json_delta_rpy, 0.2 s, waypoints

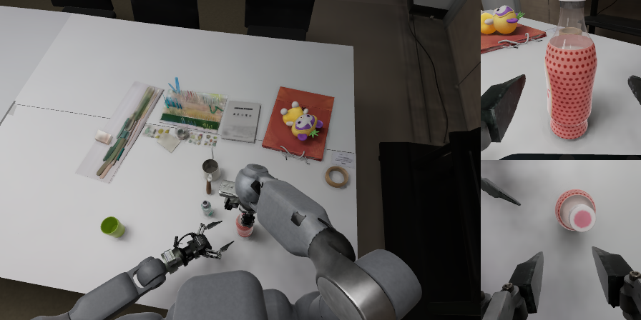R 326 -81 270, 1 3 -100, 95 -32 0, 46. L 316 3 150, 44 -88 -18, -90 -44 0, 87. Camera 47 -42 1238, 46 -3 -89, -9 -100 -2

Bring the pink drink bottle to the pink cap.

{"done": true}
